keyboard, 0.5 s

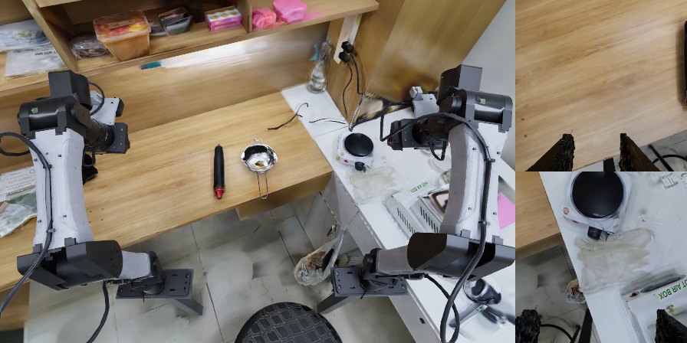R 372 548 443, 1 89 46, 100 -1 1, 69. L -345 551 434, -1 89 46, 100 0 2, 30. Camera 857, 0 84 54, 100 0 0

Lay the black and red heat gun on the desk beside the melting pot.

R> s1
